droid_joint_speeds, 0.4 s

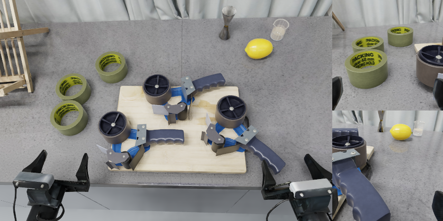R joints 9 9 -4 -2 11 3, 193 -263 83, 96 13 -24, 14 -99 0, 100. L joints -4 11 -6 4 11 0, 198 288 101, 98 -4 -20, -5 -100 -8, 100. Camera -3 -19 722, 47 7 -88, 3 -100 -7

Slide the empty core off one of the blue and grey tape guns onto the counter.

[0.23, 0.71, -0.78, 0.24, 0.63, -0.26, 0.00, -0.33, 0.75, -0.85, 0.25, 0.75, -0.46, 0.00]
